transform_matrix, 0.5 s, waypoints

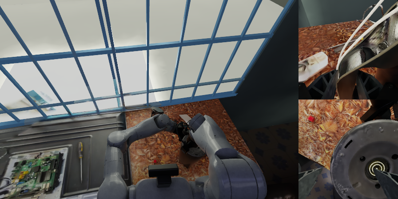R 245 -191 220, 0 0 -100, 57 -82 0, 78. L 384 -257 85, -17 -85 -50, -98 20 0, 24. Camera -99 68 1090, 63 -4 -77, -6 -100 1
right matrix: 0.820 0.572 -0.002 0.245 0.572 -0.820 0.004 -0.191 0.001 -0.004 -1.000 0.220; gripper: 0.078
left matrix: -0.097 -0.981 -0.171 0.384 -0.486 0.196 -0.851 -0.257 0.868 0.001 -0.496 0.085; gripper: 0.024

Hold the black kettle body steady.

right matrix: 0.817 0.576 0.000 0.244 0.576 -0.817 0.009 -0.191 0.005 -0.008 -1.000 0.217
left matrix: -0.096 -0.983 -0.159 0.384 -0.491 0.186 -0.851 -0.258 0.866 -0.004 -0.500 0.085; gripper: 0.000
